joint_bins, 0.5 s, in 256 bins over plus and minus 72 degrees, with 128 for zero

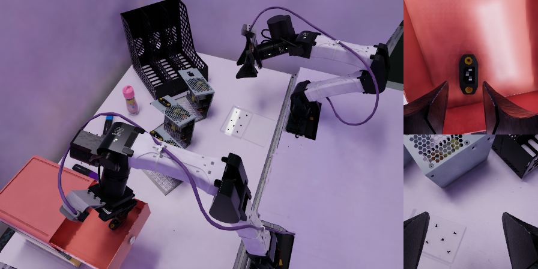R joints -9 41 35 -21 -24 -3, 266 -278 188, 87 28 -40, 24 -96 -13, 82. L joints 3 115 124 -87 -32 -66, 393 392 219, 14 54 -83, 96 -28 -2, 37. Camera 84 595 942, 21 -57 -80, -94 -35 0

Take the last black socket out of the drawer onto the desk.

128 128 128 128 128 128 255 128 128 128 128 128 128 117
